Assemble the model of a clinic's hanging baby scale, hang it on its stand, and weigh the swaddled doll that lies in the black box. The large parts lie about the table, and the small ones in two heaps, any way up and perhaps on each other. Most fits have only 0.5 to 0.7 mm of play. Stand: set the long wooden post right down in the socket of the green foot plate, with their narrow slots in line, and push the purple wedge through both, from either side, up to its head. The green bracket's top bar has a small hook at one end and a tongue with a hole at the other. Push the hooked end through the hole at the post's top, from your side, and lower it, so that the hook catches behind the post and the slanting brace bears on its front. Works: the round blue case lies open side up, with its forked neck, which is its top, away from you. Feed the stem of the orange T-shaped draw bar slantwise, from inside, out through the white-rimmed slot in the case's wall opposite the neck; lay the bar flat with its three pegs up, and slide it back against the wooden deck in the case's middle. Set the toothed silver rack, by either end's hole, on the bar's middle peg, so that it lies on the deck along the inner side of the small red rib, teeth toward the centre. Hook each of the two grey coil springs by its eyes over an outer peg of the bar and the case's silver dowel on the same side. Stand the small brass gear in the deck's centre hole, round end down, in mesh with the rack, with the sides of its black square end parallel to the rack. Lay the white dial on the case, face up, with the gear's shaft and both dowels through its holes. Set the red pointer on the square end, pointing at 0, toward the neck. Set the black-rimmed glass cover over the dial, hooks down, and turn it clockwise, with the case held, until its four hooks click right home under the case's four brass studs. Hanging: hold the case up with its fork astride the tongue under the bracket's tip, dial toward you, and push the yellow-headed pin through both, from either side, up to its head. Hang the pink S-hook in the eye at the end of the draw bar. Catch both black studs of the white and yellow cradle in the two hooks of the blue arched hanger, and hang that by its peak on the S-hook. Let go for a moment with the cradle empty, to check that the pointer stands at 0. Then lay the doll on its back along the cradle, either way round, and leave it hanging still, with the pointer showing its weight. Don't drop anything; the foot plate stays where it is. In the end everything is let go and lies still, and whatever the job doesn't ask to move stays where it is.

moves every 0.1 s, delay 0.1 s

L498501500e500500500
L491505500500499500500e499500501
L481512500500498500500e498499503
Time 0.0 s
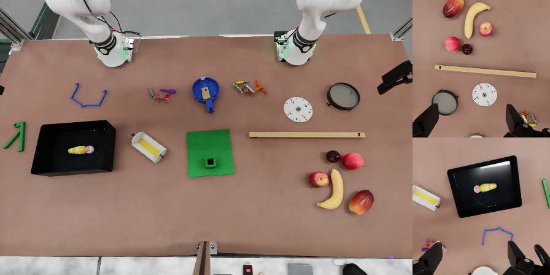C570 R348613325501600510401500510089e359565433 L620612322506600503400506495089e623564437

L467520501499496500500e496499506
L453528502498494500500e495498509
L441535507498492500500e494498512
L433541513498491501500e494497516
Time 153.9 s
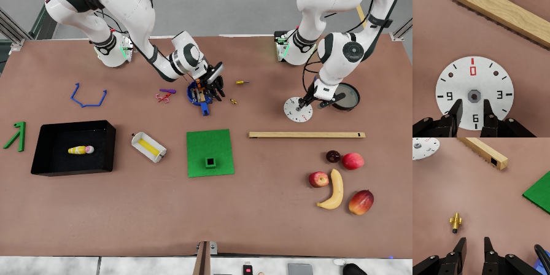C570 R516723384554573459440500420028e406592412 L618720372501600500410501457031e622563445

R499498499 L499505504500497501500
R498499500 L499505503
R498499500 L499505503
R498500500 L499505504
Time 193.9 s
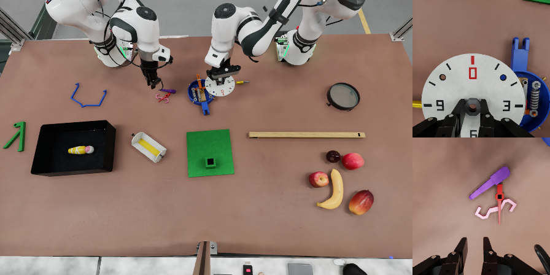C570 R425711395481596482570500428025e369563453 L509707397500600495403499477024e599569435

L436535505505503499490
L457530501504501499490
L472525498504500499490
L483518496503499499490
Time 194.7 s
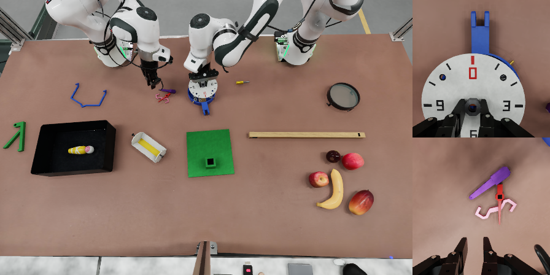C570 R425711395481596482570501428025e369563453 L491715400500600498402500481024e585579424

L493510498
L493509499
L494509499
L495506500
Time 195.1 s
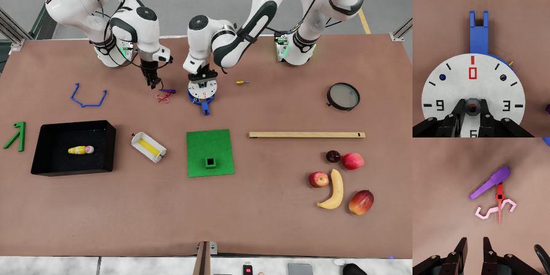C570 R425711395481596482570501428025e369563453 L490717399501600499402501480024e585580423

L498503500
hold
L501497500
L502496500
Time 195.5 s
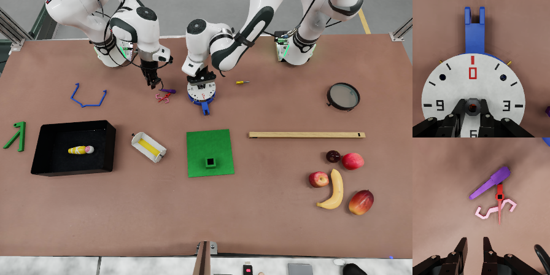C570 R425711395481596482570501428025e369563453 L489719399501600500402501480024e583582421

L502496500
L503497500
L503497500
L503497500
L503497500
L503497500
L503498500
L503499501
L503500501
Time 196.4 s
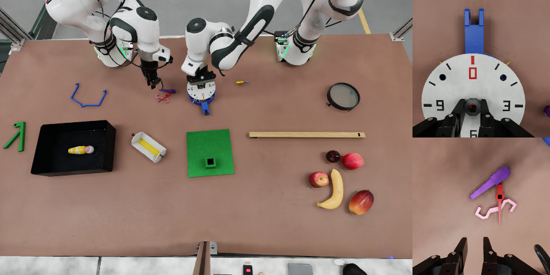C570 R425711395481596482570501428025e369563453 L488718399501600500402501480024e583582422

L503501502
L501501501
hold
hold
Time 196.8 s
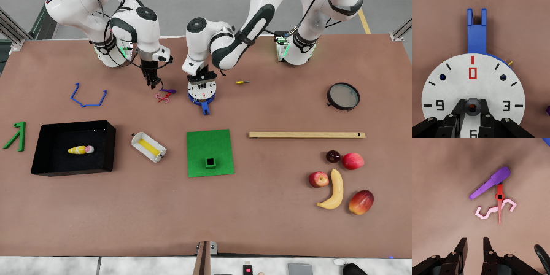C570 R425711395481596482570501428025e369563453 L489718400501600500402501480024e583581422

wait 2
L498501499
L497502498
L496503498
L496503498
L495503499
L495504499
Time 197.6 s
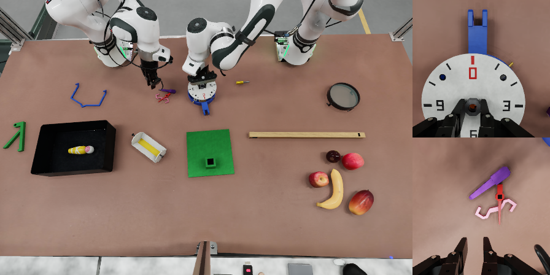C570 R425711395481596482570501428025e369563453 L490718399502600500402502480024e583581422

L495506499
L495508499
L495510500
L495511500
L495513501
L494513501
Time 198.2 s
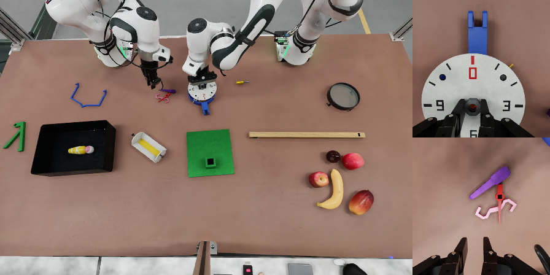C570 R425711395481596482569501428025e369563453 L490718399502600499402501480024e583581422

L494514501
L494514501
L494513501
L494512501
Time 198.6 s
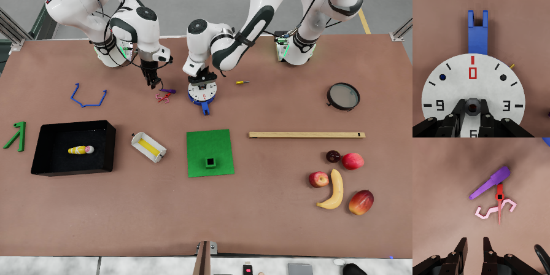C570 R425711395481596482569501428025e369563453 L490719399502600499402501480024e583582422

L494510501
L494509501
L494508501
L494506500
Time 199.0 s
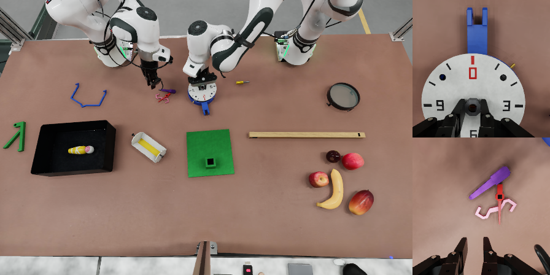C570 R425711395481596482569501428025e369563453 L490721399501600499402501480024e582582421

L500500500
L500500500
hold
hold
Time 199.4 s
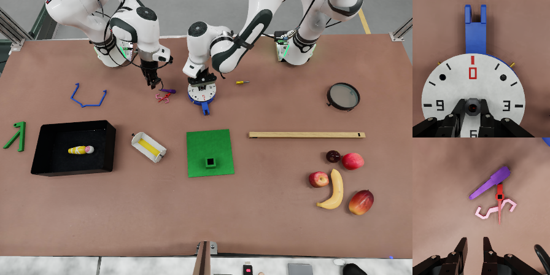C570 R425711395481596482569501428025e369563453 L489722399501600499402501480024e582583421

L500498499
L500497499
L500495499
L500493499
L501492500
L501492500
L502492501
L503493501
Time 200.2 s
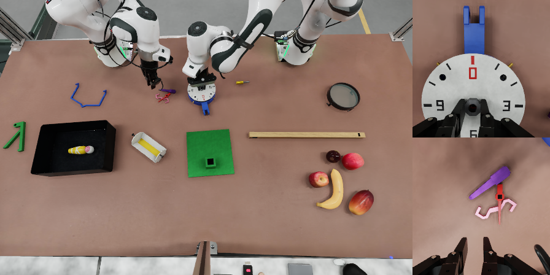C570 R425711395481596482569501428025e369563453 L489721399500600499402500480024e582583421

L503493501
L503493501
L503493501
L503493501
L504494502
L503495502
L503497502
L502499502
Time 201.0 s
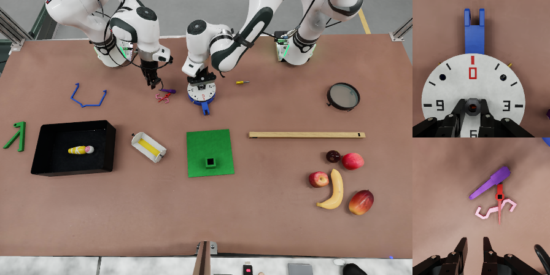C570 R425711395481596482569501428025e369563453 L489720399501600499402501480024e582582421

L502501502
L502501502
L502501502
L502501501
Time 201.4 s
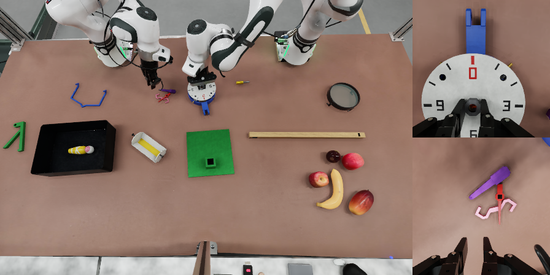C570 R425711395481596482569501428025e369563453 L489719399501600500402501480024e583582421

hold
hold
hold
hold
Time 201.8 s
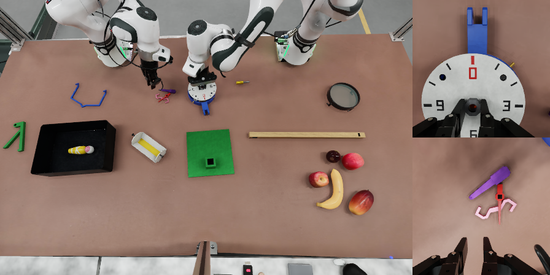C570 R425711395481596482569501428025e369563453 L490720399502600500402501480024e583582421

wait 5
L498501500
L497502500
L496502499
L495503499
L495503499
L495503499
L495505499
L495506499
L495507499
L495509499
L495510499
L495512499
L495512499
L495512499
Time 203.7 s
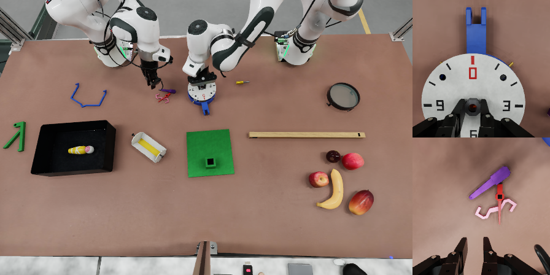C570 R425711395481596482569501428025e369563453 L489720399501600500402501480024e583582421

L496511498
L496510497
L496509497
L496509497
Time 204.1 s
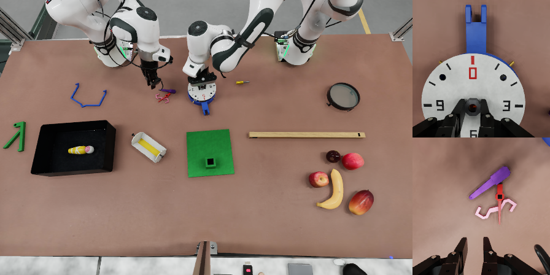C570 R425711395481596482569501428025e369563453 L489721400501600500402501480024e582582421

L495508497
L495506498
L496506498
L497504498
